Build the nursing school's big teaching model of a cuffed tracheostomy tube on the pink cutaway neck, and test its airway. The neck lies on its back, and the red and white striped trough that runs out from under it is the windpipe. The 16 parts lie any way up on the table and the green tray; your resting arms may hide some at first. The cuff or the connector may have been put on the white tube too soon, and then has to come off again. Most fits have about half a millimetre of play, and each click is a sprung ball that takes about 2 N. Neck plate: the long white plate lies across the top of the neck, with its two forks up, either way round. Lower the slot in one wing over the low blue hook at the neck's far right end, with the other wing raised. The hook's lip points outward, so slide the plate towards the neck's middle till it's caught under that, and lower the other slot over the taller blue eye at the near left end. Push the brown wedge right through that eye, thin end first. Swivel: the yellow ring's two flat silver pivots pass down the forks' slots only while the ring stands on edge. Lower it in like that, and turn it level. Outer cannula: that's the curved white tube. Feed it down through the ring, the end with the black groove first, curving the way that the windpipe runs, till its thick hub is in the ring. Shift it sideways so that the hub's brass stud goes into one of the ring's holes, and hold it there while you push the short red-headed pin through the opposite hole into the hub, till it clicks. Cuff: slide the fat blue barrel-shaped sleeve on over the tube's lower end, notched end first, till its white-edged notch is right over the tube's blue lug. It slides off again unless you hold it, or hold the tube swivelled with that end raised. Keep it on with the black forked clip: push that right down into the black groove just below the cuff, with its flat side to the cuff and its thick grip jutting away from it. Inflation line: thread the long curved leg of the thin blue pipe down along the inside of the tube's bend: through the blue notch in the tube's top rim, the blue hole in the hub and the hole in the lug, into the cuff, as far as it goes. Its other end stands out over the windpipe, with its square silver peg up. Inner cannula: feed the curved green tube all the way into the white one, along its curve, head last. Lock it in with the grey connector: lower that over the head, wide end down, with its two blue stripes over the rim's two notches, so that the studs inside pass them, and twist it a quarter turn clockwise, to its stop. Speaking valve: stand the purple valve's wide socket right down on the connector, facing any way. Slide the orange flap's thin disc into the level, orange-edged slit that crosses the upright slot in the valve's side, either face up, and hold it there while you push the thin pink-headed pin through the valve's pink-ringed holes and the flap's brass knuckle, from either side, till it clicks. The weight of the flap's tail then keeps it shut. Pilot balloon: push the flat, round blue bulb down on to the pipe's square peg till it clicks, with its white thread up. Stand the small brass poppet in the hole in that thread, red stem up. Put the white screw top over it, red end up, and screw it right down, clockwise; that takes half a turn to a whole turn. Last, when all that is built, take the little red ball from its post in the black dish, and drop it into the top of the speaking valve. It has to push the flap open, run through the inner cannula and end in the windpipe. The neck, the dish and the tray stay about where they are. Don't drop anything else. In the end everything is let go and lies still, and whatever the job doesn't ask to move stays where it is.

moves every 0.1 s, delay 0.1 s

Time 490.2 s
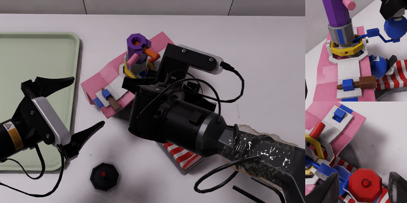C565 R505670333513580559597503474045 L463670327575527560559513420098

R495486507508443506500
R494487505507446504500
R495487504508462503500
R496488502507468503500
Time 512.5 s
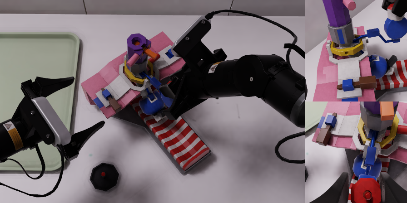C565 R506669337445576534561509579027 L463670327575527560559513420098

R502500502500517499490
R502499501500517500490
R501499501500517500490
R502500502500517500490
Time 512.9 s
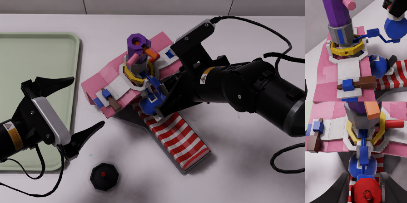C565 R505669336453578542574509566027 L463670327575527560559513420098

R504501502500517499490
R500500500500500500490
R500500500500500500490
hold
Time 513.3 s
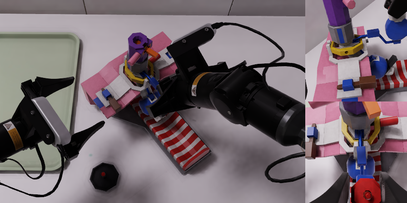C565 R504669335459578547581508558027 L463670327575527560559513420098

hold
hold
hold
hold
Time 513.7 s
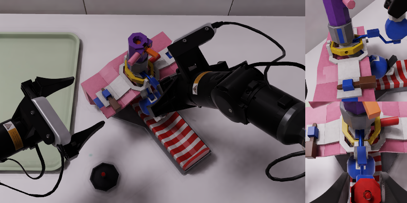C565 R504669335458578546580508559027 L463670327575527560559513420098

hold
hold
R499499500502498499490
R498498499503497498490
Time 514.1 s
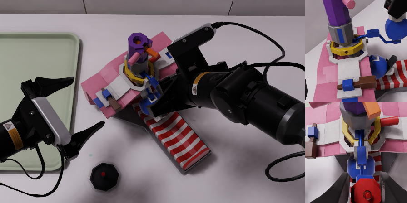C565 R504669335458578546581508559027 L463670327575527560559513420098

R498498499504496497490
R498498499504495496490
R499499499504496497490
R499499500503497498490
